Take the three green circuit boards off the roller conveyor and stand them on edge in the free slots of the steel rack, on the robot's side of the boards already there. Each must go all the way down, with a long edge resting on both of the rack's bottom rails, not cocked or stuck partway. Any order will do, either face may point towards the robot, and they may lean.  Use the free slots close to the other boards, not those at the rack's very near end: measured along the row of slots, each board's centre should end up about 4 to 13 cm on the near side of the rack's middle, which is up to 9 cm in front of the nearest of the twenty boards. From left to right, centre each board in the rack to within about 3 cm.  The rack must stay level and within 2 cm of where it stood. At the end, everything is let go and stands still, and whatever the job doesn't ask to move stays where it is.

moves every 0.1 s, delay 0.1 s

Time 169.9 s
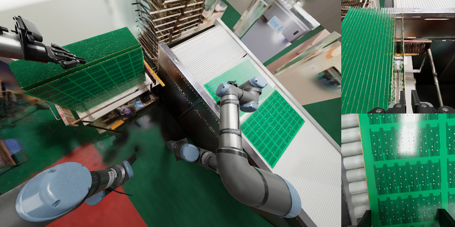C573 R635673323503600503587496549088 L407620345559570542559498420012

R508499506
R509500506
R509500506
R509500506
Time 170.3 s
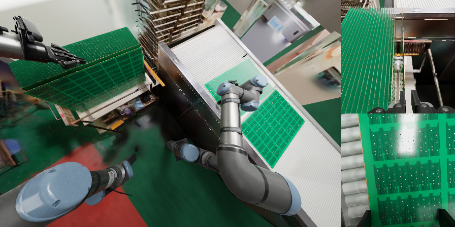C573 R637673324503600503587496549088 L407620345559570542559498420012

R509499506
R509499506
R509499506
R508500506
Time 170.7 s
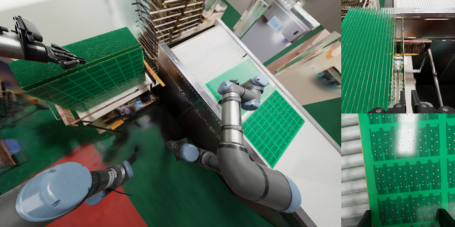C573 R639673326503600503587496549088 L407620345559570542559498420012

R506500505
R506500505
R506500505
R506499505
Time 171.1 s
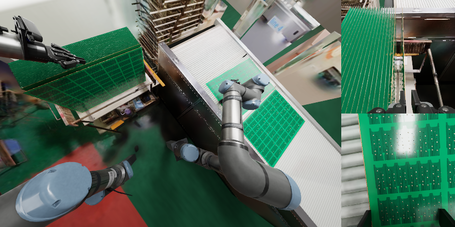C573 R640673327503600502587496549088 L407620345559570542559498420012

R506500505
R505499504
R505500504
R504500503
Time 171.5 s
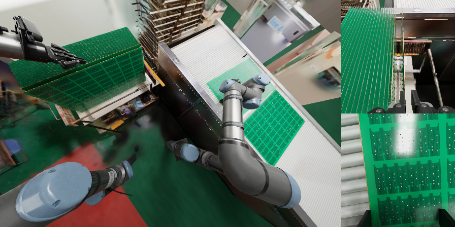C573 R642673328503600503587496549088 L407620345559570542559498420012

R504500503
R504500503
R504500503
R504500503
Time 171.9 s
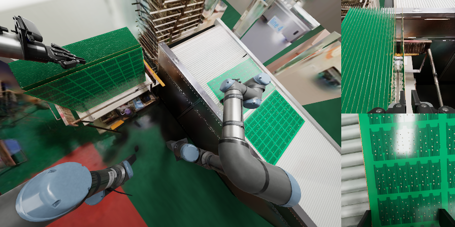C573 R643673328503600503587496549088 L407620345559570542559498420012

R504500503
R504500503
R504500503
R504500503
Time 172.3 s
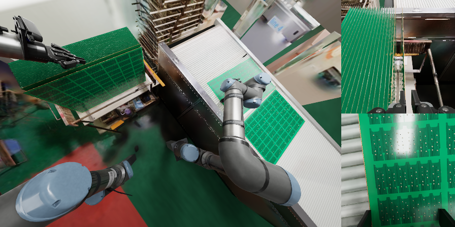C573 R643673329503600503587496549088 L407620345559570542559498420012

R504500503
R504500503
R503500503
R502500502
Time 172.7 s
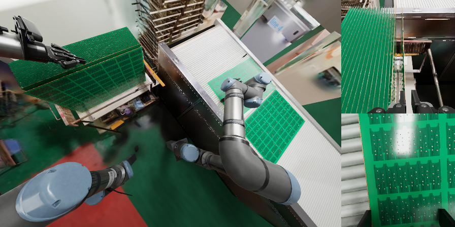C573 R644673329503600503587496549088 L407620345559570542559498420012

R502500502
R502500502
R502500502
R502500502
R502500502
R502500502
R502500502
R502500502
R502500502
R502500502
R502500502
R502500502
R502499502 L501494502499498497540
R502499502 L501489503498496494540
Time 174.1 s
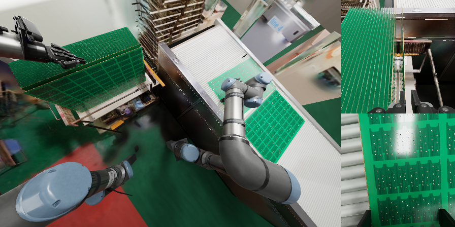C573 R644673329503600502587496549088 L407620345559570542559498420012

R503498502 L502484504498495492540
R503496502 L501481505497493490540
R503494501500501500500 L501479506497493489540
R503492501 L501479506497493489531
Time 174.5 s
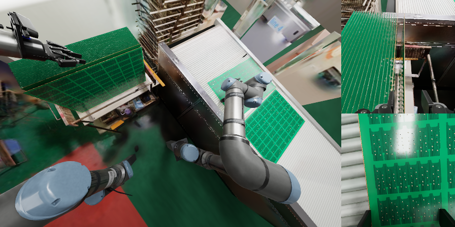C573 R644673329503600502587497549088 L408616346561566543563492422052

R502491502503502501500 L501478506497492489518
R502490503505501502500 L501477506497492489519
R501490503507501503500 L501478505497492489511
R501489504509500503500 L501477505497492489500
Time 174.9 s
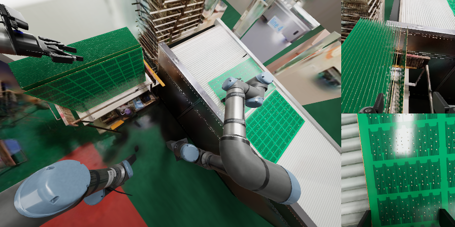C573 R644672329501600503588497548088 L409611347564562545566484427070

R501490504510500504500 L501477506497492488500
R501491504509500504500 L501478506498493489500
R501491504510500504500 L501478506497492488500
R501491504510500504500 L501478506497492488500
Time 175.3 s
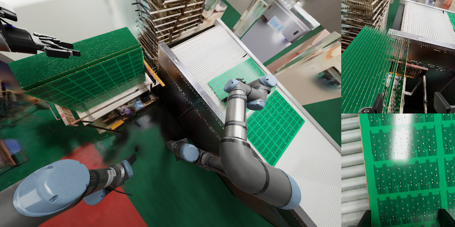C573 R644670329498599510588497548088 L409606349567557548569477431070

R502492504510500504500 L501480505497493489500
R502492504510500504500 L501479506497492488500
R502492504511499505500 L502478507497492488500
R502492503510499504500 L501481506498493489500
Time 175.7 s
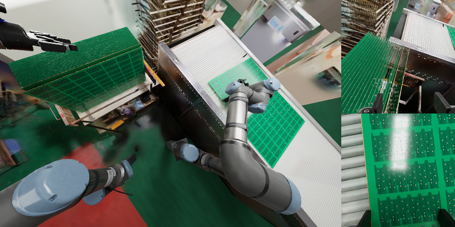C573 R644669330494598518588497548088 L410601350569551551570468437070

R501492504511499504500 L502481506498492488500
R501491504512500504500 L502480507497491487500
R501491504513500504500 L503482507497490486500
R501490504514500505500 L504483508496489484500
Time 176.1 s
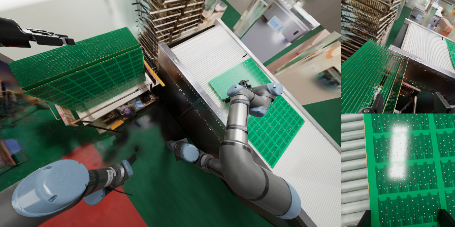C573 R644668330489596526588497548088 L410597352570545555571459442070

R501490504515499504500 L504485509496489484500
R501489504516498503500 L505487509496489483500
R501488505516497502500 L505490510496489483500
R501488505517497502500 L505492510496489483500
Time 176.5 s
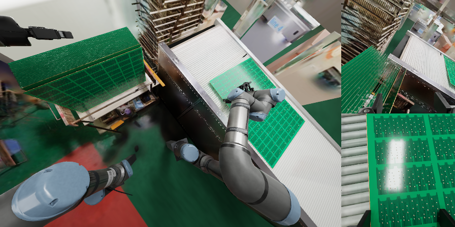C573 R644666331486592537587494548088 L411593354571538560570448451070

R501486505518496498500 L506494510496489483500
R500484505518495495500 L507495510496489483500
R500482504518494491500 L507495509496489483500
R500480504517494488500 L507496509496489483500
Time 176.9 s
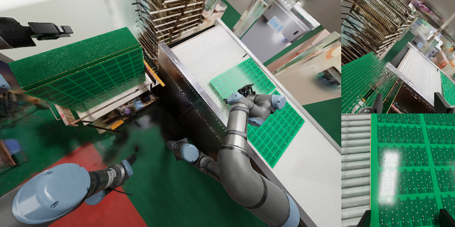C573 R644663331485586549586486550088 L412592357569530566566437459070

R500480503515494485500 L507496509496489483500
R500479503513494484500 L506498510496489483500
R499479502511495483500 L506498510496489483500
R499478502510496482500 L506498510496489483500
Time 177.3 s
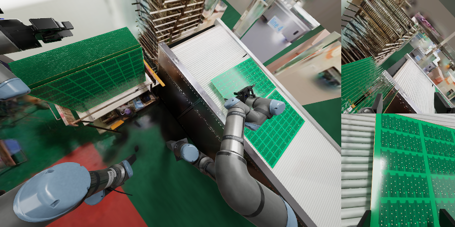C573 R644659332492581558581470551088 L414591360566523571560427467070

R499478502510497482500 L506498510496489483500
R499477501510498482500 L506499511496489483500
R499476501510499482500 L506499511496489483500
R499475501510499482500 L506499511496489483500
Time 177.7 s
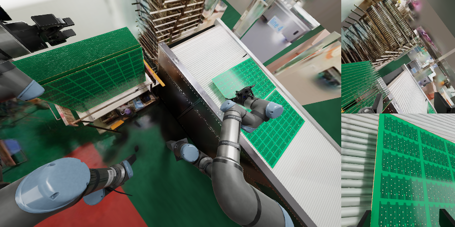C573 R644654332503576565574455550088 L415590362562516577552418475070

R500475501510500483500 L506499511496489483500
R500474501510500483500 L505499511496489483500
R500479501508500487500 L504499508497492487500
R501478501508500487500 L504499508497492487500
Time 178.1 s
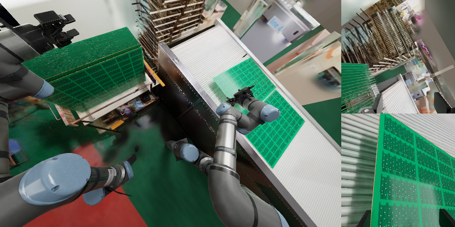C573 R644648332513570570566441546088 L416589365557511582542411482070

R501478501508500487500 L504499508497492488500
R501480501507500489500 L503499507497493489500
R501478501507501489500 L503500507497493489500
R502477501507501489500 L503500507497493489500
